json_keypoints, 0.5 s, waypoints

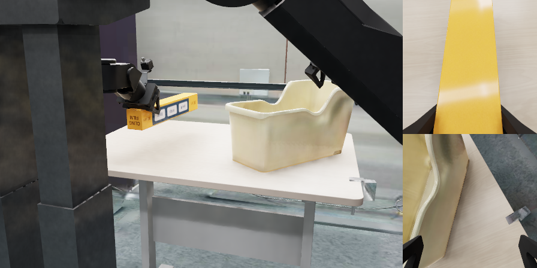R 468 -325 214, 67 -2 -74, -36 -88 -31, 89. L 538 177 127, 76 -7 -65, -10 -100 0, 48. Camera -462 -315 342, 92 31 -25, 32 -95 0
{"right": {"points": [387.0, -323.5, 302.2, 487.8, -277.4, 230.8, 448.1, -373.3, 196.5]}, "left": {"points": [447.2, 185.9, 205.4, 534.4, 143.2, 127.1, 541.1, 210.8, 127.2]}}

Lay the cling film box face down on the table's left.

{"right": {"points": [386.8, -323.4, 302.0, 488.0, -277.1, 231.0, 447.8, -373.8, 196.2]}, "left": {"points": [450.6, 226.3, 145.4, 540.6, 213.5, 66.2, 540.8, 237.0, 66.0]}}
